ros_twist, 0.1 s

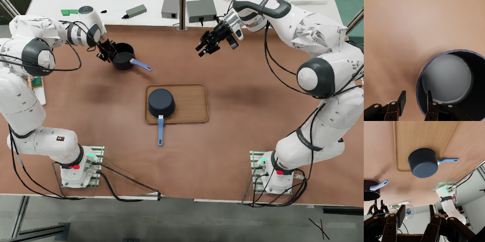R 486 -99 335, -37 71 -59, -93 -27 25, 46. L 608 429 111, 2 -1 -100, 84 -55 2, 40. Camera -224 -22 1153, 38 0 -93, 2 -100 1

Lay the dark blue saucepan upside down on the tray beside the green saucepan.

right_twist: {linear: {x: 0.000, y: 0.000, z: 0.000}, angular: {x: 0.00, y: 0.00, z: 0.00}}
right_gripper: {position: 0.045}
left_twist: {linear: {x: 0.001, y: -0.001, z: -0.047}, angular: {x: 0.00, y: 0.00, z: 0.00}}
left_gripper: {position: 0.040}
